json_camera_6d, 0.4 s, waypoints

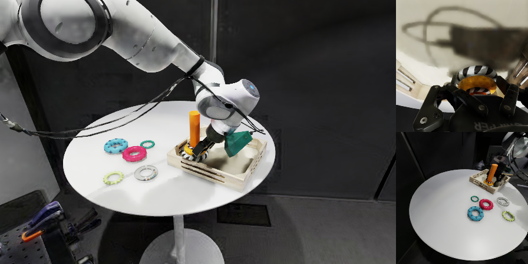R 14 79 869, -39 59 70, -64 37 -67, 88. Camera 520, 0 -88 -48
{"arm": {"position": [0.014, 0.079, 0.869], "rotation": [0.662, 0.713, -0.230, -0.637, 0.374, -0.674], "gripper": 0.088}}

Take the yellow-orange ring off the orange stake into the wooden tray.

{"arm": {"position": [0.001, 0.074, 0.872], "rotation": [0.659, 0.712, -0.242, -0.641, 0.364, -0.675], "gripper": 0.088}}
